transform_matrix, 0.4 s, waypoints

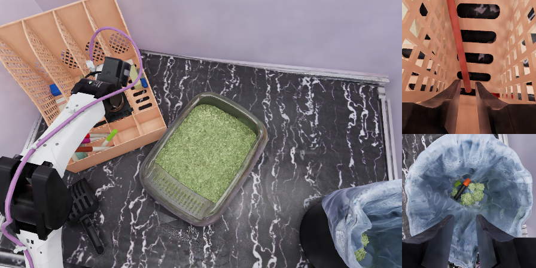R 241 -375 342, 62 -14 -77, -22 -97 -1, 33. L 512 306 27, 31 31 -90, 56 -82 -9, 19. Camera 229 2 775, 33 5 -94, 15 -99 0
right matrix: 0.754 -0.223 0.618 0.241 -0.176 -0.975 -0.137 -0.375 0.633 -0.006 -0.774 0.342; gripper: 0.033
left matrix: 0.767 0.563 0.308 0.512 0.477 -0.821 0.314 0.306 0.429 -0.094 -0.898 0.027; gripper: 0.019

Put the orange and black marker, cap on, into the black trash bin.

right matrix: 0.754 -0.223 0.618 0.241 -0.176 -0.975 -0.137 -0.375 0.633 -0.006 -0.774 0.341
left matrix: 0.764 0.563 0.315 0.513 0.476 -0.821 0.313 0.306 0.436 -0.089 -0.896 0.029; gripper: 0.001
